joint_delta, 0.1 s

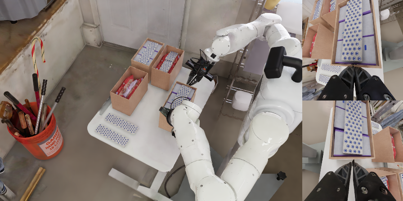R joints -39 -24 34 -134 11 51 53, 353 -79 170, 32 42 -85, 93 0 36, 0. L joints 1 -12 8 -135 -31 41 -36, 347 138 173, 34 -37 -86, -94 -4 -35, 0. Camera 144 737 1211, 26 -51 -82, -89 -45 0

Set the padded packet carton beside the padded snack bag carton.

R493517508497512471497500 L502473495497483508521500
